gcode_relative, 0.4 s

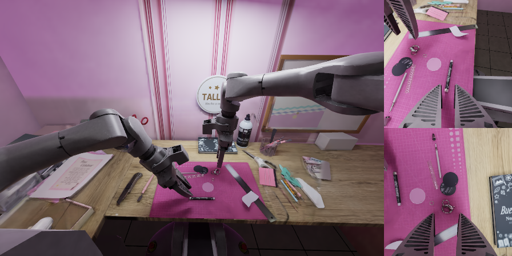R 318 -97 80, 1 5 -100, 99 -12 0, 55. L 160 43 66, 9 -50 -86, -98 -18 0, 29. Base. Camera -239 26 584, 86 1 -51, 1 -100 0

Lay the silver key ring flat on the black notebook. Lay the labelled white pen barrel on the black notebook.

T1 G91 G1 X0.0 Y0.0 Z0.0 A0.0 B0.0 C0.0 S56.3
T2 G91 G1 X5.2 Y-35.5 Z11.3 A0.7 B0.7 C-10.1 S29.9
